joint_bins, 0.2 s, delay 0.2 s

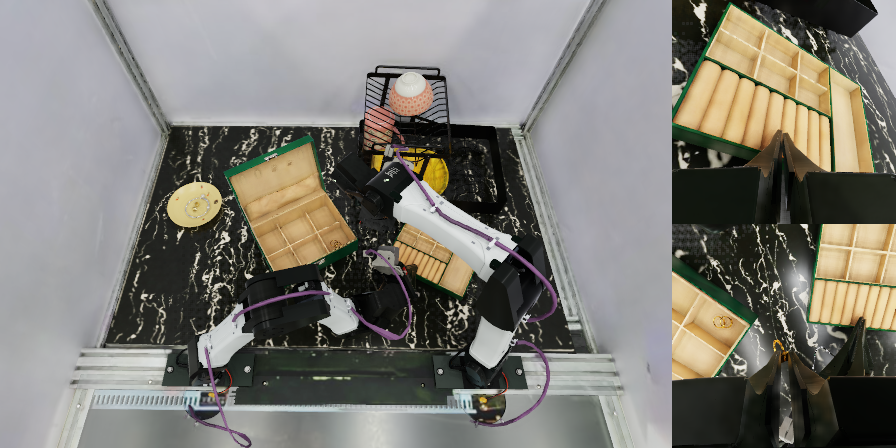R joints 46 101 96 -70 28 65, 292 -80 176, 50 -18 -85, -37 -93 -3, 7. L joints -75 129 60 56 -46 -42, 242 -175 39, 88 -46 -15, -32 -78 53, 0. Camera -164 4 951, 50 2 -86, 1 -100 -1

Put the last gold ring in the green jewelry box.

132 138 135 129 127 130 0 128 128 128 126 129 128 0
